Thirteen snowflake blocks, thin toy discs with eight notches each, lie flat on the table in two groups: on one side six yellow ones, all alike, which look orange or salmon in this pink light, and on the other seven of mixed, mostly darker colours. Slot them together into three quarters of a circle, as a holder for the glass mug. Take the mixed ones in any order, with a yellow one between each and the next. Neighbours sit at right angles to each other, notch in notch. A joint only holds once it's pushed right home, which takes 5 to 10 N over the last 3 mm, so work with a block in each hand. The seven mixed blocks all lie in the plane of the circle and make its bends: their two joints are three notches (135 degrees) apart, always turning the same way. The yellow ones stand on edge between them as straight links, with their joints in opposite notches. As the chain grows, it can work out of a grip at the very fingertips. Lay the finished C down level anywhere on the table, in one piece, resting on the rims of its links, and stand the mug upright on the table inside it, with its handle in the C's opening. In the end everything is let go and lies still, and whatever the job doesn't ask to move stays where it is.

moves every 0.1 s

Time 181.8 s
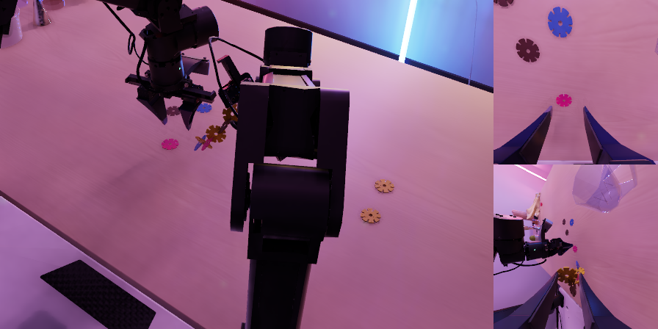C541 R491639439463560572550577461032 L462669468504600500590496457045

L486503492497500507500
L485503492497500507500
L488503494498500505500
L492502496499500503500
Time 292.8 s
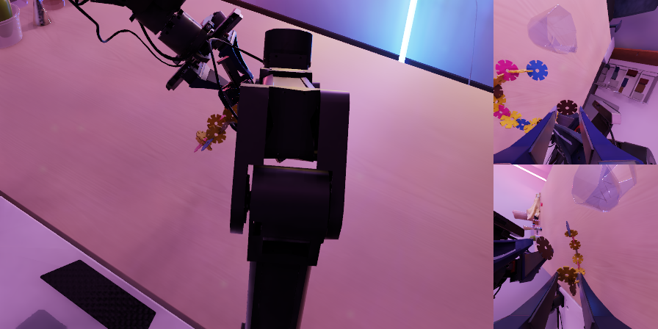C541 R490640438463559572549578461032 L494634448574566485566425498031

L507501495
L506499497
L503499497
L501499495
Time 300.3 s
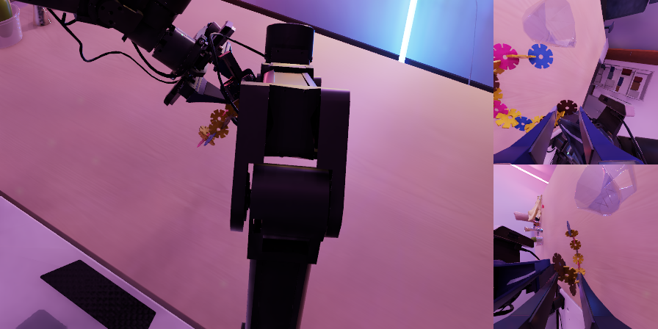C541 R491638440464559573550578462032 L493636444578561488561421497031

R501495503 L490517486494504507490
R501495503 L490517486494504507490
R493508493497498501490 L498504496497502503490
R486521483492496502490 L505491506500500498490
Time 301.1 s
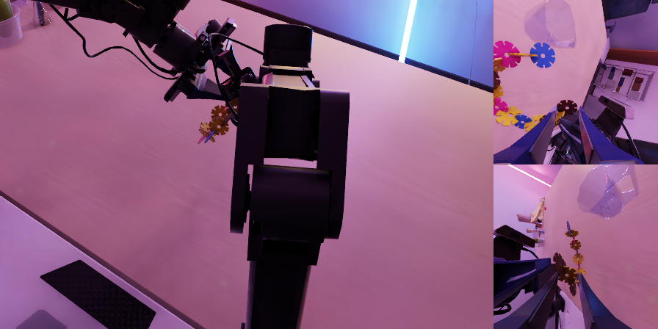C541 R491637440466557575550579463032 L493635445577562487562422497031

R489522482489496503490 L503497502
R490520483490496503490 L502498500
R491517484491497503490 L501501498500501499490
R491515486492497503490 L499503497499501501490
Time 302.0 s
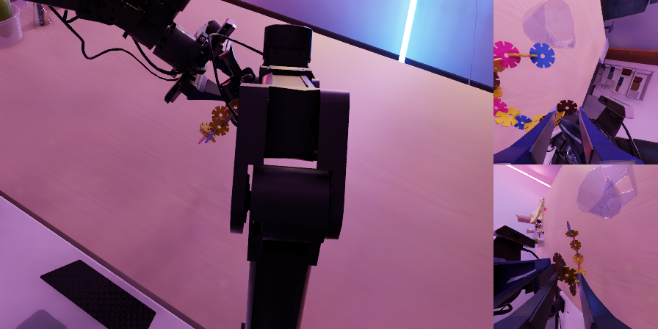C541 R492638440466557575550578463032 L494635444578561488561421497031

R492511490494497502490 L497506493498502502490
R492511490494497502490 L497506494498502502490
R493511490494497502490 L497507494498502503490
R493510491495497502490 L497507494498502503490
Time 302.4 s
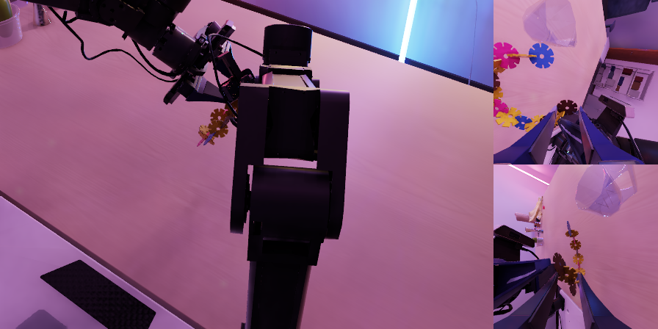C541 R491638439465558573550578462032 L493636444577562487562422497031

R494508493496498502490 L498504496
R496506495497498501490 L500502498
R498505496
R499504498
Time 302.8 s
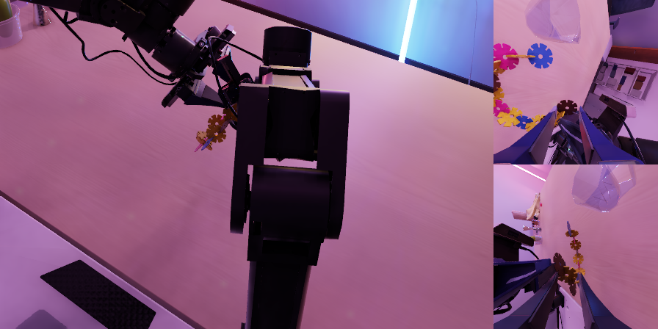C541 R490639438464560571549577460032 L493637442576563485564423498031

R499502499
R499502499
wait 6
R500500500500500500514
R500500500500500500514
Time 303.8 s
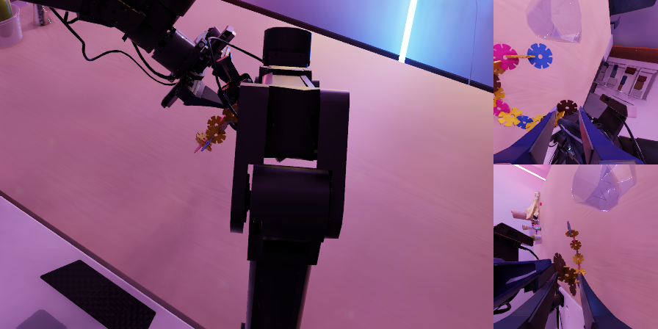C541 R491640438464560571550577461037 L492638442575564484564423497031

R500500500500500500513
R498501499 L502497502
R498501499 L502497501
R498501499 L502497501
R499501499 L502497501
R503495491 L502497501
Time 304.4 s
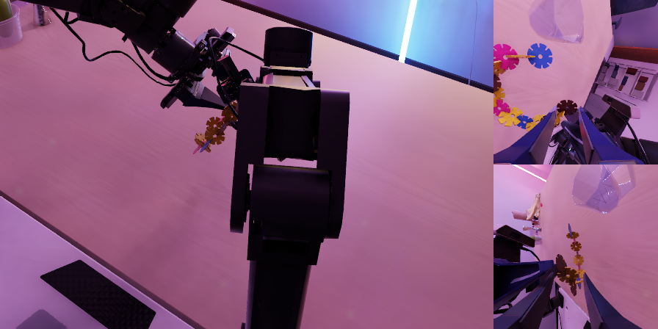C541 R491639438464559572550578461044 L492638442575564485565424498031

R507488483 L502497501
R512486479500498499500 L501497501
R514490480500496496500
R514500491501492491540 L494505501503502506490
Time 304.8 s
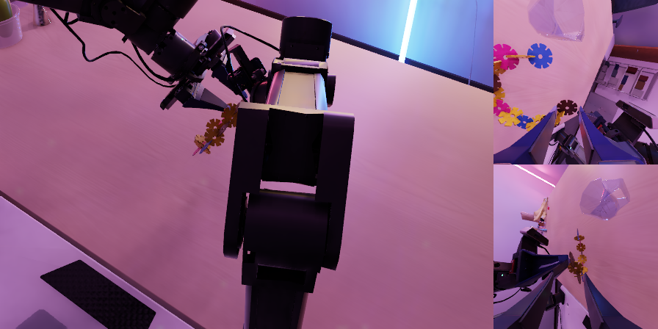C541 R496631435464555575553578467051 L492639442574565483565424497031

R513509500502488488540 L489508501506505512490
R513514507504486485530 L485512500508506516490
R513515509504485485510 L483514500509507517490
R512513511506485485500 L482514500509507518490
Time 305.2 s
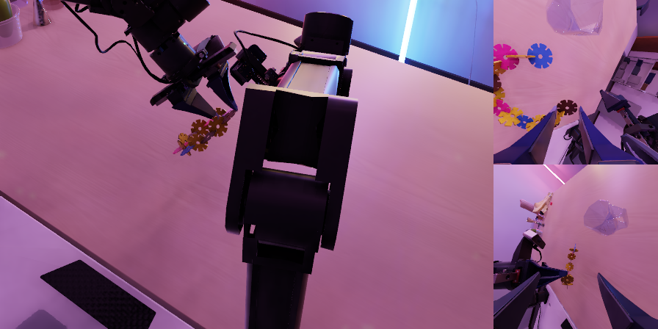C541 R502632439463555575570570484086 L487643440559579483578439485031

R512513511506485485500 L482514501508507518490
R512513511506485485500 L482513501508507518490
R512512511506485484500 L481514501509507518490
R512512511506485485500 L481513500509508518490
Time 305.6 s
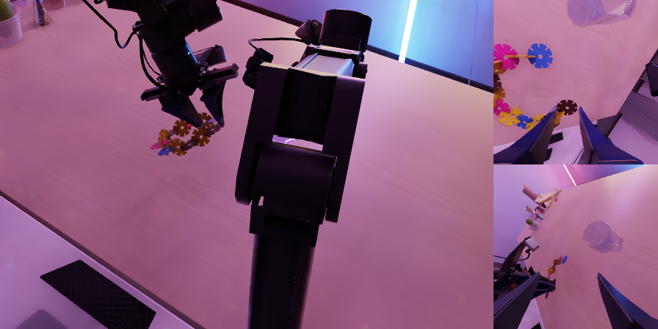C541 R507633446461553575584555504086 L480649439537591485587460472031

R511512511506485485500 L481513501509508518490
R511513511506485485500 L481513502509507518490
R511513510506485485500 L481514502509507519490
R512513510505485486500 L481516501509507518490
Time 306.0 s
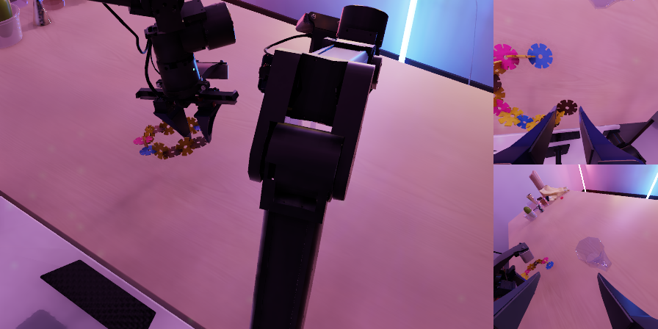C541 R513634453459552575590535525086 L474655438514598490590483460031

R511513510505485486500 L481518502509507518490
R510515509504485486500 L485520503507505514490
R510515509504485486500 L489521504505503509490
R509518510504485486500 L494521505504501504490
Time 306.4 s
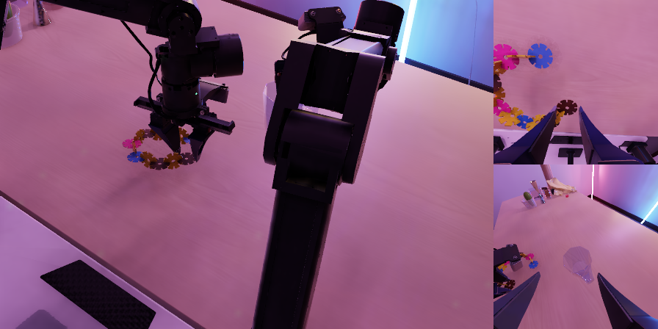C541 R518635460457551574589512543086 L469663437498600495589499454031

R508520512505485486500 L498522505503501502490
R500525510501489492500 L501517505
R495526506498493497500 L501510505
R492524503497496500500 L500505505
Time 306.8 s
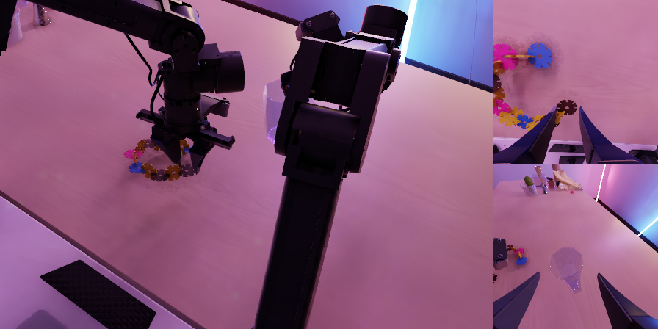C541 R520641466455552573585499553086 L469668437498600495588500453031

R491520503497497500500 L499504505
R493516500497498501500 L499503505
R495514497496499501500 L499505505
R497511495495499501500 L499507505
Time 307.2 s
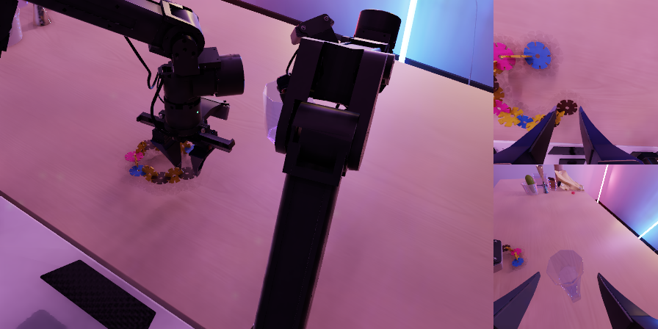C541 R519643468455551573584497554086 L469670437498600496588500452031

R497512494495499502500 L499507505
R497512493494499502500 L499506505
R497511493494500502500 L499507505
R496511492494500502500 L499507505
